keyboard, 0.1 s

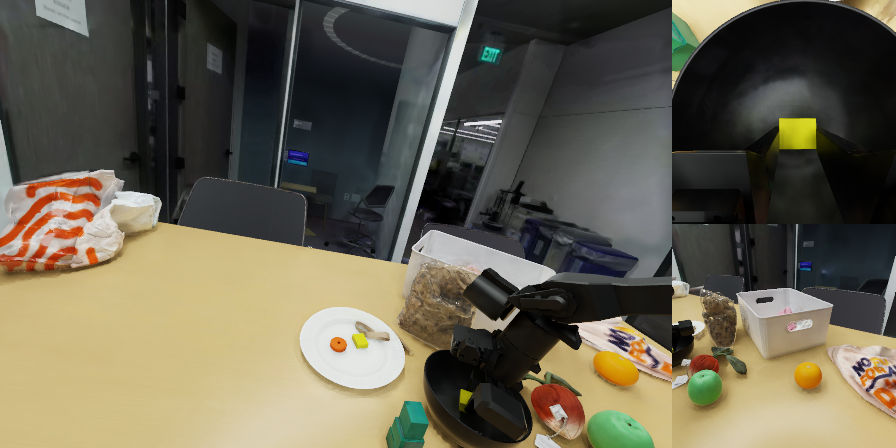R 312 388 345, -18 98 9, 43 0 90, 27. Camera 431, 6 32 95, 98 -19 0

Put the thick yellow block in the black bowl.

> f3 x27
